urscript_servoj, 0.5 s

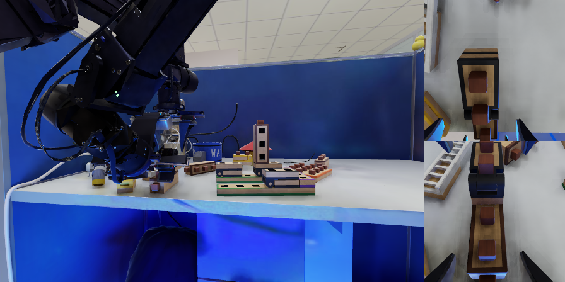R joints 66 134 93 -21 59 58, 341 94 39, 86 -13 -50, -15 -99 0, 49. L joints -29 142 142 -89 0 -20, 424 83 92, -1 -1 -100, -14 -99 1, 55. Camera -54 -23 124, 100 1 -4, 1 -100 -1
servoj([1.1533, 2.3466, 1.6317, -0.3615, 1.0232, 1.0185]) # right
rq_move(112) # right
servoj([-0.5042, 2.4750, 2.4749, -1.5467, -0.0081, -0.3440]) # left
rq_move(95) # left

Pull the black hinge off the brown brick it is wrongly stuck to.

servoj([1.0945, 2.3972, 1.6470, -0.2547, 0.9926, 0.9235]) # right
rq_move(110) # right
servoj([-0.5029, 2.4251, 2.2614, -1.3777, -0.0117, -0.3447]) # left
rq_move(96) # left
